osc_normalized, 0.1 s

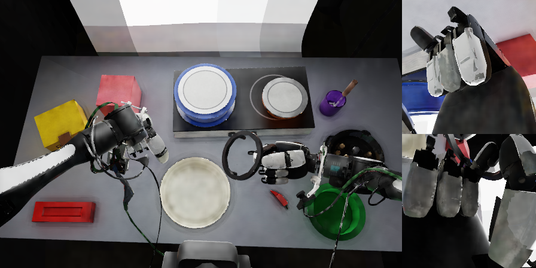R 345 -117 200, 27 68 68, -32 -61 73, 8, tips 44 88 63, 46 54 69, 26 75 5, 39 74 -10, 51 73 -28. L 393 135 78, -30 -63 -71, 62 44 -65, 27, tips 19 -98 77, 19 -45 78, 18 -73 13, 35 -73 3, 51 -72 -7. Camera 150 -8 870, 36 4 -93, 2 -100 -4

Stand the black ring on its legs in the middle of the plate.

[-0.003, 0.053, -0.007, 0.000, 0.006, 0.006, 1.00, 0.000, 0.000, 0.000, 0.000, 0.000, 0.000, 0.000, 0.000, 0.000, 0.000, 0.000, 0.000, 0.000, 0.000, 0.000, 0.000, 0.012, 0.022, -0.011, -0.027, 0.017, 0.26, -0.001, -0.006, 0.001, 0.000, 0.000, 0.000, 0.000, 0.000, 0.000, 0.000, 0.000, 0.000, 0.000, 0.000, 0.000]
